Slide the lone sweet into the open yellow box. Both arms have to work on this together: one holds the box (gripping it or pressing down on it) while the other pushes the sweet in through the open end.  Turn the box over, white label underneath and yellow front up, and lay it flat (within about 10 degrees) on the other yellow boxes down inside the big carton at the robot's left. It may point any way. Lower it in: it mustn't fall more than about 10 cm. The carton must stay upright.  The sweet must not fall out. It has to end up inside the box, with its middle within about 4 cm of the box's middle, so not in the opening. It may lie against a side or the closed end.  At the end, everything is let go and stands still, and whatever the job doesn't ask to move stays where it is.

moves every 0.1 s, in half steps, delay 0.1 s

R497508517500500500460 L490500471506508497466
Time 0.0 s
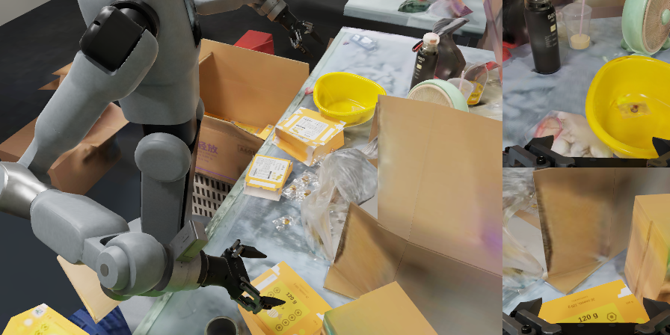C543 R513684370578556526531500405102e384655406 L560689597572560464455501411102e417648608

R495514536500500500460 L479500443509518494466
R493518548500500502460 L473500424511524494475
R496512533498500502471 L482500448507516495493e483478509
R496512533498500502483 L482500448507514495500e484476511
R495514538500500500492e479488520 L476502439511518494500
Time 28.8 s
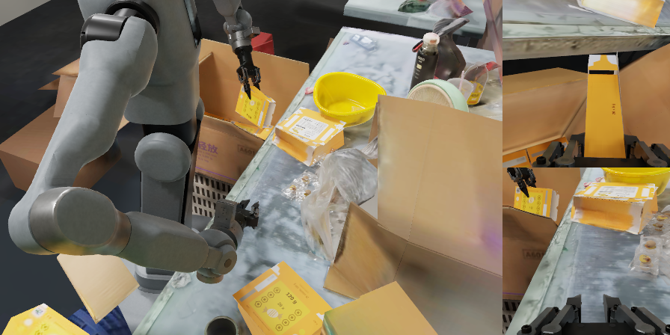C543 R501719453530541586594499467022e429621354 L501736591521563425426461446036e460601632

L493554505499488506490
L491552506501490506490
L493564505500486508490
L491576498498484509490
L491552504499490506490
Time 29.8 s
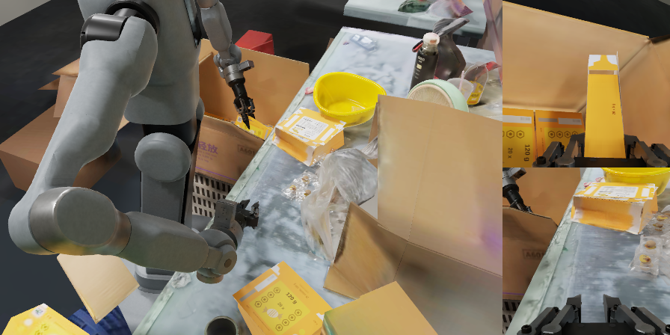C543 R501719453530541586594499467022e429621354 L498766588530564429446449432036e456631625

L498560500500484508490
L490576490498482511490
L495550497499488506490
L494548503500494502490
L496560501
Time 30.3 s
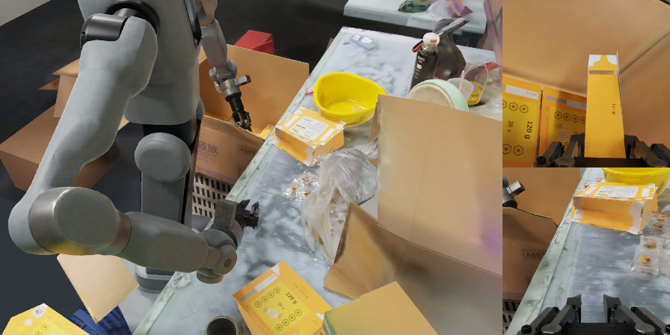C543 R501719453530541586594499467022e429621354 L497779587534564431457446428036e453645618

L495558493
L494544501
L494532509507502505514
L490530500505506507505
L504522511507504507511e508510490
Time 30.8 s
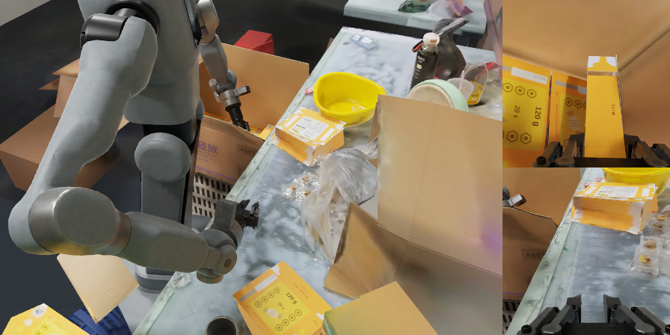C543 R501719453530541586594499467022e429621354 L496790584532566432457446428043e455654610

L513524528512500508506
L522524541518498509522
L522528539522500510519
L515514548522502510522
L509500557520502510513
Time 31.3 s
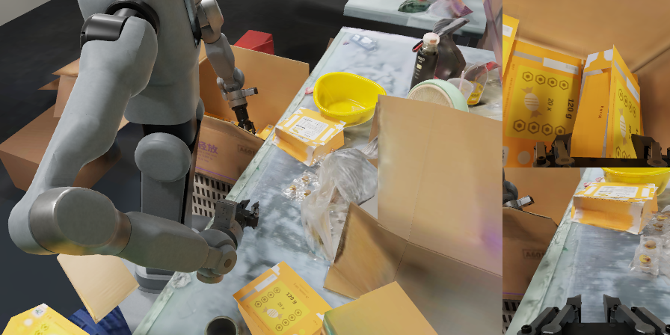C543 R501719453530541586594499467022e429621354 L501796593526578443461455420067e458650612

L502464551516500507508
L497434529509500504500
L491404498503502504500
L494390479501502504500
L493382473501502504500
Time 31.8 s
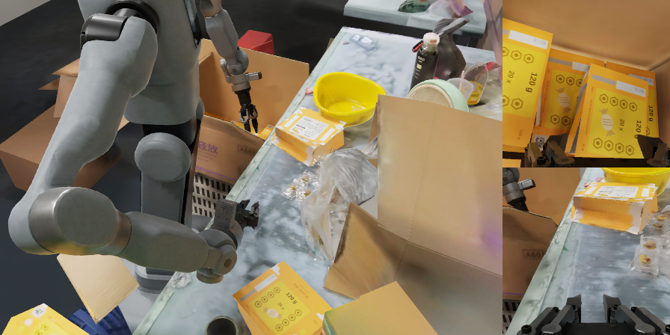C543 R501719453530541586594499467022e429621354 L501779604523585453464462415075e458631625

L492382469e497372539
L491428475e496426519
L492478481
L492502489
L496502499
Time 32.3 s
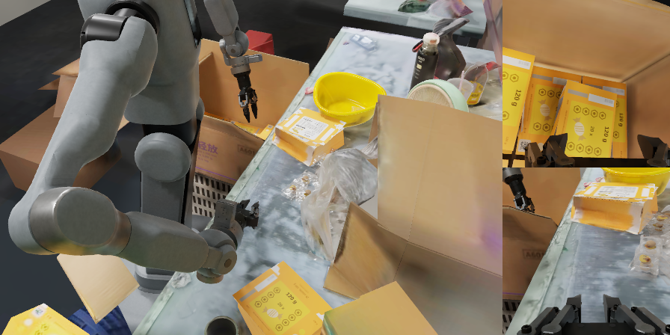C543 R501719453530541586594499467022e429621354 L500764600522585452463462415075e457612631

hold
hold
hold
hold
hold
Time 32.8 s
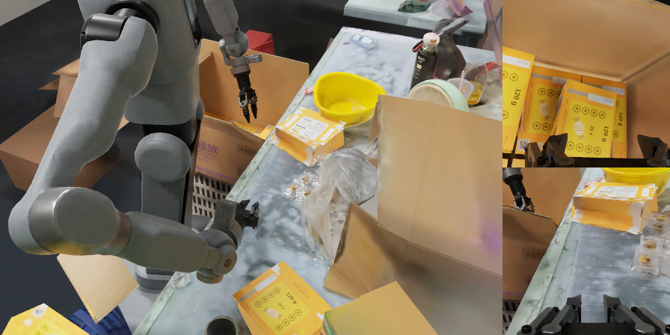C543 R501719453530541586594499467022e429621354 L500764600521585452463462415075e457612631

hold
hold
hold
hold
hold
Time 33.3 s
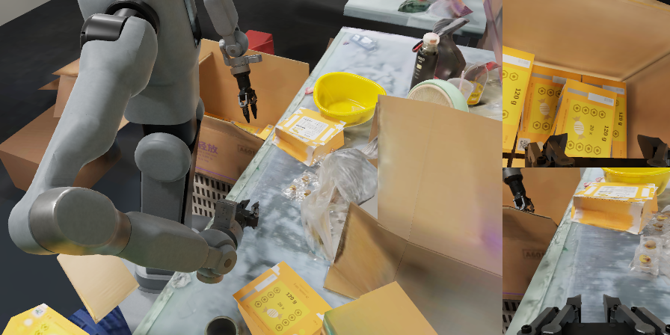C543 R501719453530541586594499467022e429621354 L500764600521585452463462415075e457612631

hold
hold
hold
